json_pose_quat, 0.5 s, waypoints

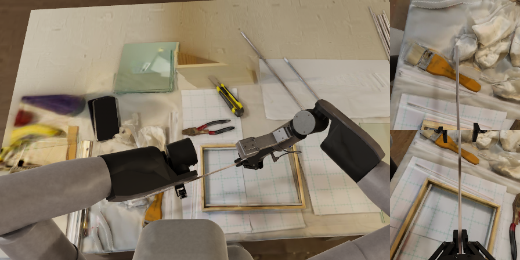R 343 -148 115, -8 60 -79, 95 29 12, 5. L 285 36 126, 10 4 -99, 95 30 11, 52. Camera 8 -13 1038, 44 -1 -90, -5 -100 -1
{"right": {"position": [0.343, -0.148, 0.115], "rotation": [0.221, -0.550, -0.771, -0.233], "gripper": 0.005}, "left": {"position": [0.285, 0.036, 0.126], "rotation": [0.030, 0.592, 0.804, 0.045], "gripper": 0.052}}

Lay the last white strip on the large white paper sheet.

{"right": {"position": [0.457, -0.256, 0.094], "rotation": [0.177, -0.736, -0.581, -0.299], "gripper": 0.000}, "left": {"position": [0.291, 0.052, 0.091], "rotation": [0.024, 0.431, 0.902, 0.016]}}
